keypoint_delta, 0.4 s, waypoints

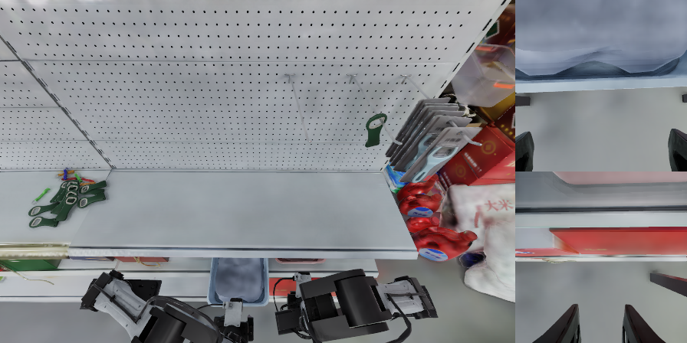R 149 907 121, -1 89 46, 100 2 -1, 29. L -80 935 52, 6 86 51, 100 -6 -2, 87. Camera 726, 0 79 62, 100 0 0

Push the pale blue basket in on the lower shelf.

R509493502501496508510494506 L498524499489506503480493499
